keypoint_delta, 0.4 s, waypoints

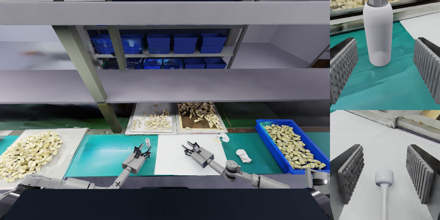R 156 770 378, -51 45 73, 82 0 57, 42. L -134 764 361, 34 40 85, 93 0 -36, 52. Base. Camera 818, 0 73 69, 100 0 0

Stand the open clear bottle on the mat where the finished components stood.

R501484501494498497501498503 L491489479504501499495502502 B500500501
